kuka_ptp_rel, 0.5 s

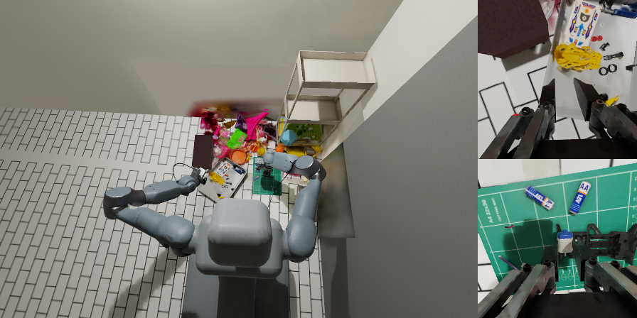R joints 12 73 -106 61 55 -27 -28, 479 -159 63, 0 0 -100, 100 -9 -1, 19. L joints 3 -22 80 -108 -89 18 -27, 389 266 157, 40 -14 -91, -35 -94 0, 24. Camera 10 2 1552, 36 2 -93, 6 -100 0

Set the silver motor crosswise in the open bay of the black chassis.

R: PTP_REL {A1 -2.85, A2 1.72, A3 -0.44, A4 -8.34, A5 -0.39, A6 3.23, A7 -3.34}
R: GRIP(0.0)
L: GRIP(24.8)
